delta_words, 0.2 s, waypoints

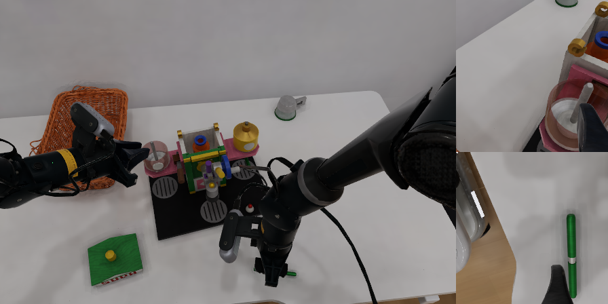R 81 626 218, 0 100 -1, 16 1 99, 47. L -174 506 388, 59 49 64, 74 0 -67, 16. Camera 695, 0 80 60, 100 0 0

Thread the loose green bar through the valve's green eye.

R right 3 down 10 near 7 ccw 2 tipright 1 close 1 L tipaway 0 close 1
